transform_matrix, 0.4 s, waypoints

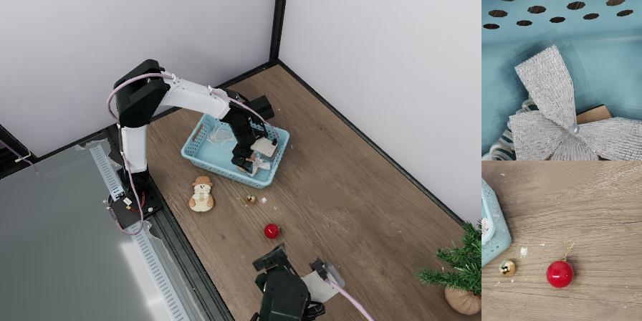R 189 -173 241, 69 40 -60, 10 -88 -46, 94. L 359 170 43, 18 -30 -94, -88 -47 -1, 93. Camera 29 -214 832, 31 44 -84, 82 -57 0
right matrix: 0.716 0.101 0.691 0.189 -0.259 -0.881 0.396 -0.173 0.649 -0.462 -0.605 0.241; gripper: 0.094
left matrix: 0.439 -0.881 0.175 0.359 -0.827 -0.472 -0.304 0.170 0.351 -0.012 -0.936 0.043; gripper: 0.093

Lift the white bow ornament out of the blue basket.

right matrix: 0.715 0.101 0.692 0.189 -0.259 -0.881 0.397 -0.173 0.649 -0.463 -0.604 0.241
left matrix: 0.453 -0.879 0.145 0.357 -0.829 -0.476 -0.294 0.164 0.327 0.013 -0.945 0.018; gripper: 0.094
